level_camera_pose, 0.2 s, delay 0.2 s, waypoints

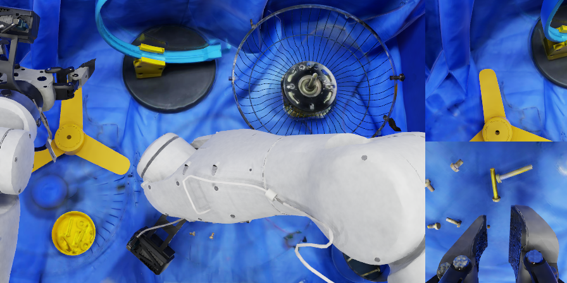R -38 983 166, 0 100 1, -76 0 65, 17. L -245 815 359, 9 61 79, 99 1 -12, 120. Camera 1022, 0 96 27, 100 0 0
R491746291500600501424500565017 L439704340509561579599501488120

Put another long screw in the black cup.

R491751291495600494422500562016
